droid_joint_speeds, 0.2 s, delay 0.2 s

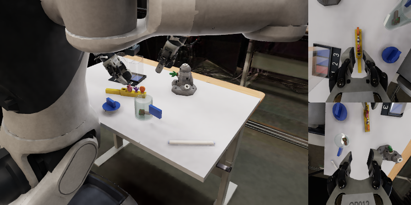R joints 2 -41 -12 -106 -13 -47 54, 367 -92 160, -8 42 -91, 96 27 4, 46. L joints 20 -41 17 -113 24 2 -30, 354 70 63, 23 -52 -82, -91 -40 0, 21. Camera -253 -539 490, 67 52 -53, 61 -79 0

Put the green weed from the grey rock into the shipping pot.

[-0.10, -0.03, 0.10, 0.47, -0.01, -0.02, -0.25, 0.57, 0.15, -0.02, -0.07, 0.04, 0.07, 0.24, 0.37, 0.83]
